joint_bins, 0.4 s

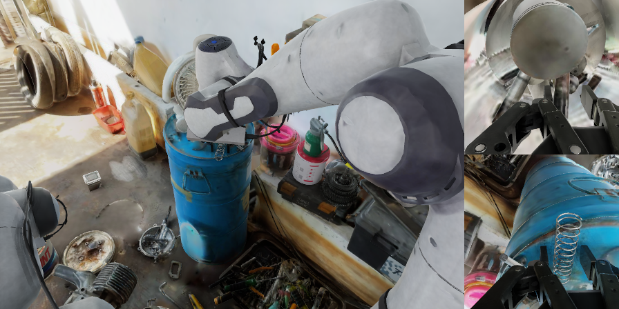R joints 3 12 23 -117 -18 136 45, 574 -1 557, 20 -5 -98, 15 99 -1, 40. L joints 31 84 11 -70 -5 169 -4, 538 732 96, 13 26 -96, -64 76 13, 38. Camera -110 5 1150, 74 -4 -67, -3 -100 2

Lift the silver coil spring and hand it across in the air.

128 128 128 128 129 128 127 104 128 128 128 128 128 128 128 107
